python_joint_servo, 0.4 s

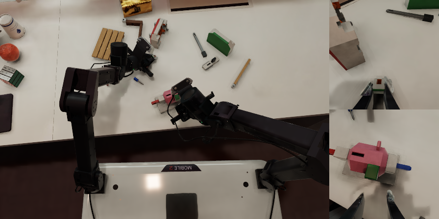R joints 53 88 54 -20 14 16, 264 -21 91, 50 30 -81, 53 -84 2, 27. L joints -12 126 71 19 34 24, 505 99 15, 52 -69 -50, -79 -62 2, 15. Camera -36 55 902, 33 0 -95, -3 -100 -1
right.servo_j([0.933, 1.532, 0.938, -0.357, 0.242, 0.280])
right.gripper.move(0.027)
left.servo_j([-0.202, 2.198, 1.241, 0.339, 0.592, 0.411])
left.gripper.move(0.015)

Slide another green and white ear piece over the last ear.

right.servo_j([0.735, 1.627, 0.941, -0.325, -0.130, -0.102])
right.gripper.move(0.028)
left.servo_j([-0.277, 2.094, 1.327, 0.052, 0.452, 0.603])
left.gripper.move(0.000)
